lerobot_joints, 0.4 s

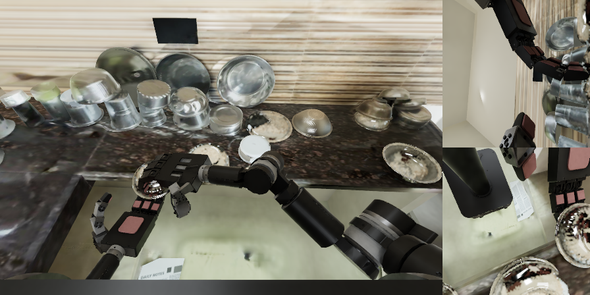R joints 145 -106 -133 -61 55 44 -27, 426 146 62, -55 66 -52, 81 25 -54, 116, tips -34 85 168, 65 207 224, 67 233 198, 64 254 167. L joints 112 99 86 100 -39 -17 50, 449 321 98, 72 68 13, -69 72 1, 117, tips -33 -91 164, 60 -218 211, 52 -243 184, 55 -260 151. Torso joints 76. Base. Camera 110 1 685, 66 1 -75, 0 -100 -1
{"right_j1.pos": 144.7, "right_j2.pos": -105.5, "right_j3.pos": -133.2, "right_j4.pos": -61.0, "right_j5.pos": 55.3, "right_j6.pos": 43.8, "right_j7.pos": -26.6, "right_grip.pos": 99, "right_thumb_x.pos": -34.4, "right_thumb_y.pos": 85.2, "right_thumb_z.pos": 167.7, "right_index_x.pos": 65.3, "right_index_y.pos": 207.0, "right_index_z.pos": 223.9, "right_middle_x.pos": 67.4, "right_middle_y.pos": 233.0, "right_middle_z.pos": 197.5, "right_ring_x.pos": 63.6, "right_ring_y.pos": 253.6, "right_ring_z.pos": 166.9, "left_j1.pos": 111.7, "left_j2.pos": 99.4, "left_j3.pos": 86.3, "left_j4.pos": 99.7, "left_j5.pos": -38.6, "left_j6.pos": -17.4, "left_j7.pos": 50.5, "left_grip.pos": 96, "left_thumb_x.pos": -33.1, "left_thumb_y.pos": -91.4, "left_thumb_z.pos": 164.1, "left_index_x.pos": 60.1, "left_index_y.pos": -217.6, "left_index_z.pos": 210.7, "left_middle_x.pos": 52.3, "left_middle_y.pos": -242.6, "left_middle_z.pos": 184.5, "left_ring_x.pos": 55.3, "left_ring_y.pos": -260.5, "left_ring_z.pos": 151.3, "t1.pos": 76.1, "forward.pos": 0.0, "left.pos": 0.0, "turn_left.pos": 0.0}

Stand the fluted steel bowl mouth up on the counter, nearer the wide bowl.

{"right_j1.pos": 145.6, "right_j2.pos": -105.3, "right_j3.pos": -135.0, "right_j4.pos": -62.2, "right_j5.pos": 54.6, "right_j6.pos": 43.9, "right_j7.pos": -27.3, "right_grip.pos": 99, "right_thumb_x.pos": -34.5, "right_thumb_y.pos": 84.8, "right_thumb_z.pos": 168.3, "right_index_x.pos": 65.3, "right_index_y.pos": 207.0, "right_index_z.pos": 223.8, "right_middle_x.pos": 69.1, "right_middle_y.pos": 232.0, "right_middle_z.pos": 196.5, "right_ring_x.pos": 64.4, "right_ring_y.pos": 252.3, "right_ring_z.pos": 165.7, "left_j1.pos": 112.0, "left_j2.pos": 100.4, "left_j3.pos": 85.5, "left_j4.pos": 101.2, "left_j5.pos": -38.0, "left_j6.pos": -18.9, "left_j7.pos": 50.8, "left_grip.pos": 96, "left_thumb_x.pos": -33.3, "left_thumb_y.pos": -91.3, "left_thumb_z.pos": 164.2, "left_index_x.pos": 61.5, "left_index_y.pos": -217.5, "left_index_z.pos": 210.4, "left_middle_x.pos": 54.0, "left_middle_y.pos": -242.3, "left_middle_z.pos": 184.0, "left_ring_x.pos": 56.5, "left_ring_y.pos": -260.3, "left_ring_z.pos": 150.9, "t1.pos": 76.1, "forward.pos": -0.1, "left.pos": -0.2, "turn_left.pos": 0.0}
